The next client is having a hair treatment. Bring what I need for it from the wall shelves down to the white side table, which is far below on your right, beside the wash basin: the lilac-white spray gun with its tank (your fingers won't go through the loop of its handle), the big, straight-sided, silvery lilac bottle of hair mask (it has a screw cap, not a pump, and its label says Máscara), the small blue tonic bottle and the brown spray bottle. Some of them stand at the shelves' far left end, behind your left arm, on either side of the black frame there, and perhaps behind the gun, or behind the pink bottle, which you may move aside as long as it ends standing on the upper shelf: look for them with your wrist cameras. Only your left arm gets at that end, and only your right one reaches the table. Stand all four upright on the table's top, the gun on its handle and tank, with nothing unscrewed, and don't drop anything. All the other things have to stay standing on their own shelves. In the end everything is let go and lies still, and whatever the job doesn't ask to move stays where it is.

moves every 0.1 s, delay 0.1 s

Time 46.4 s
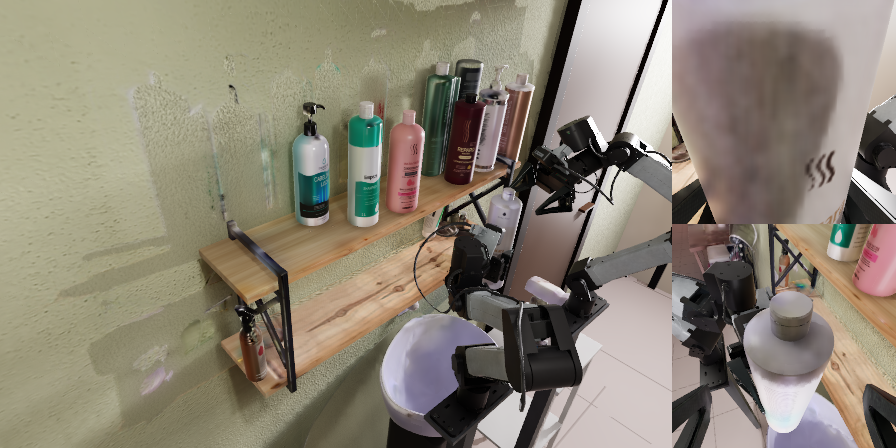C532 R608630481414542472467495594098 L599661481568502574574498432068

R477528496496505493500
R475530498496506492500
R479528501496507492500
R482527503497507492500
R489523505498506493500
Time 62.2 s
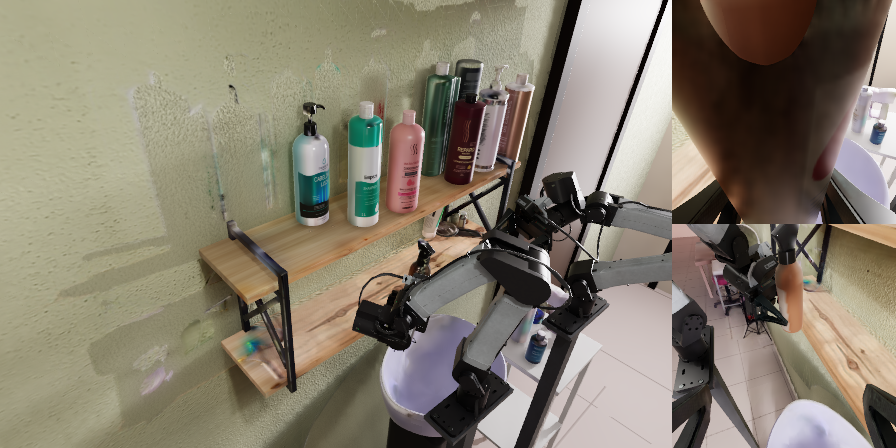C532 R603660480411533469467497594098 L551688469535523591592511461049

R495506506498504496500 L565493520493526489490
R496505505498504496500 L559496515490522489490
R497503503499502498500 L553499513489520492490
R498501502 L544500510489515494490
L537501508490512495490
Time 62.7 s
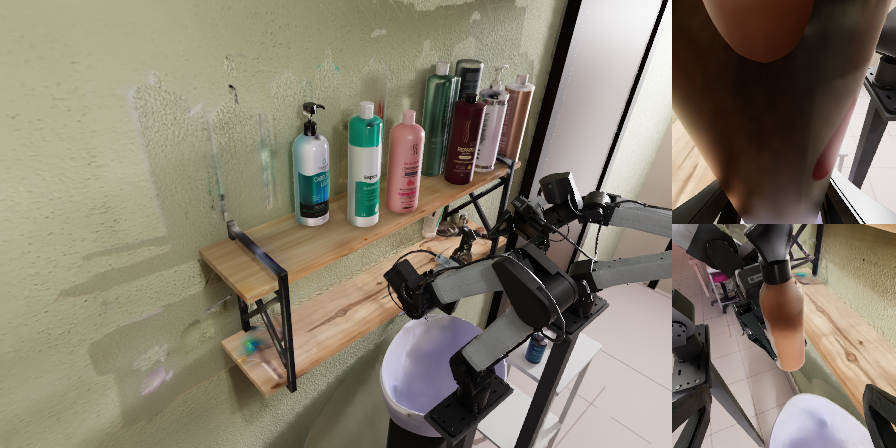C532 R602662481411536472470500595098 L578686477568525569570508429049

L526501506491508496490
L520503504492505496490
L509502504494502497490
L503502503495500497490
L500502502496499498490
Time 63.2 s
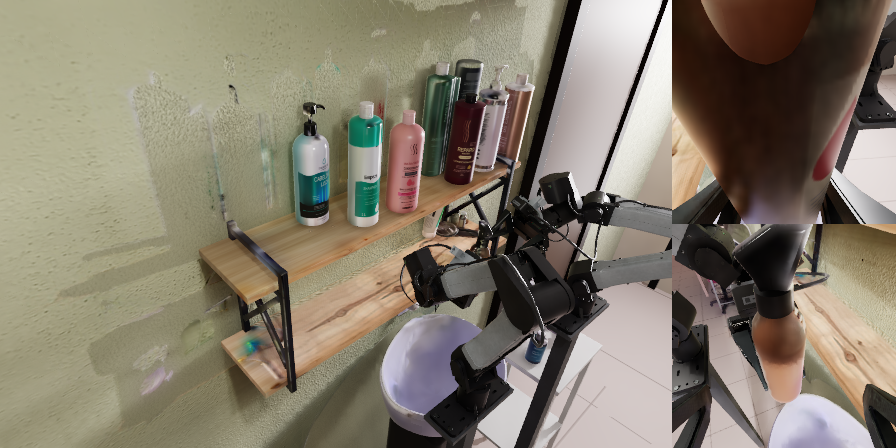C532 R602662482411536472470500595098 L588686478575529559562502421049

L500501501497500498490
L500501501
hold
hold
hold
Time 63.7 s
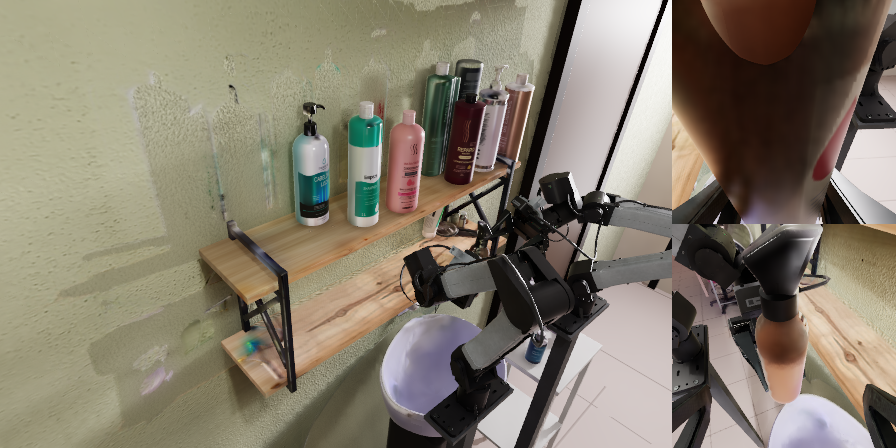C532 R602662482411536472470500595098 L588687478575530559562500422049

L500498501
L500497501
L500497502
L500496502
L500496502
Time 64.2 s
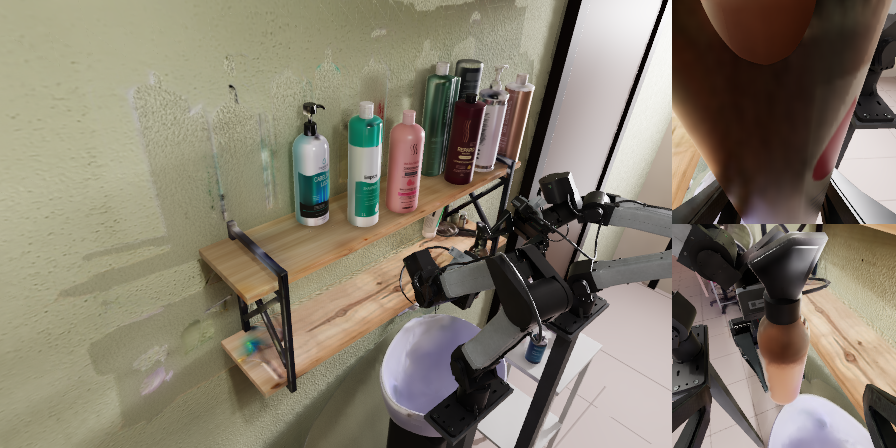C532 R602662482411536472470500595098 L588687478575530559562498422049

L500496502
L500496502
L500497502
L500498501
hold
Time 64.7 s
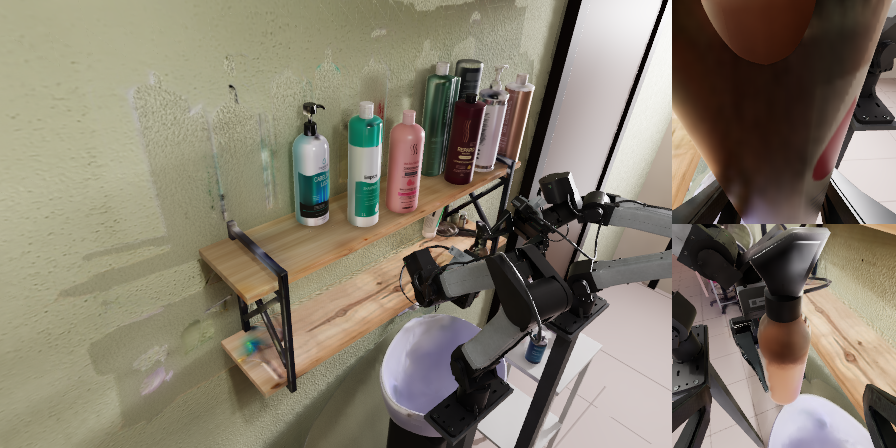C532 R602662482411536472470500595098 L588687479576529559562498421049

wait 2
R493502498
R485503496
R478511495499502498500
R474519496498505495500
R473522498498507494500
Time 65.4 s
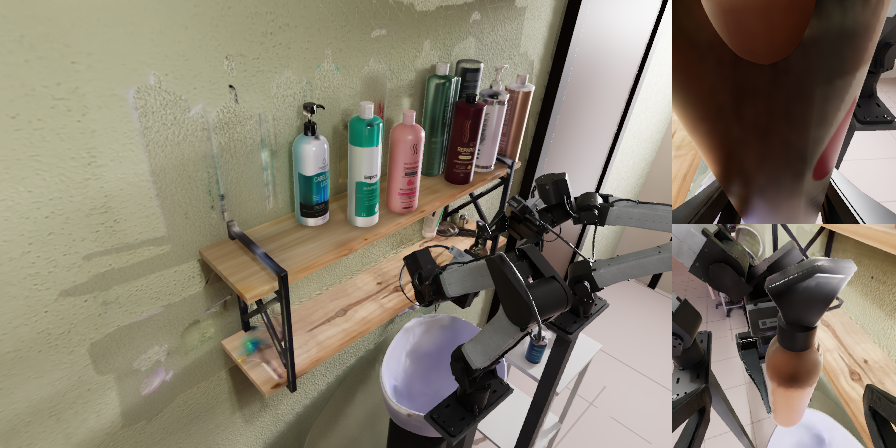C532 R596661478411532467464496593098 L588687479576529559562498421049

R473522500498508494500
R478519503498508495500
R483517504499508495500
R491512505499507496500
R496508506499506498500
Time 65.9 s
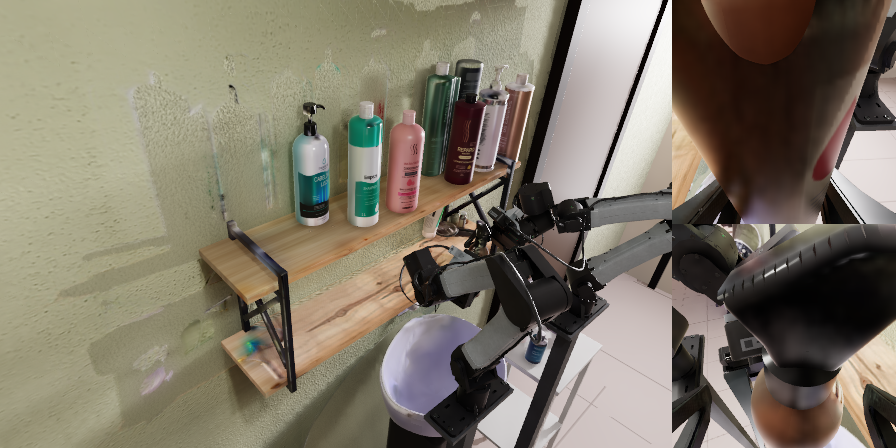C532 R587666475412535468465499594098 L588687479576529559562498421049

R499506506500505498500
R500504505500504499500
R500504505500504498500
R500504505500504498500
R501504504500503499500
